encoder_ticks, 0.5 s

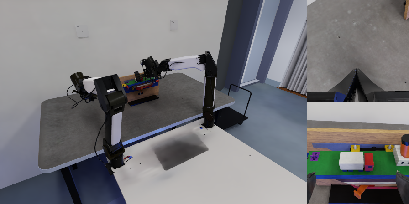R joints 47 92 80 -20 39 23, 403 -48 249, 89 2 -46, 3 -100 0, 87. L joints 11 75 59 -25 25 39, 380 305 192, 73 -27 -63, -51 -83 -23, 0. Camera -577 430 666, 75 -43 -49, -50 -87 0
2583,3098,2960,1816,2491,2314,87,2177,2898,2716,1759,2335,2490,0

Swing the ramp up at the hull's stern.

2583,3099,2958,1809,2496,2320,88,2110,2998,2652,2065,2361,2511,0
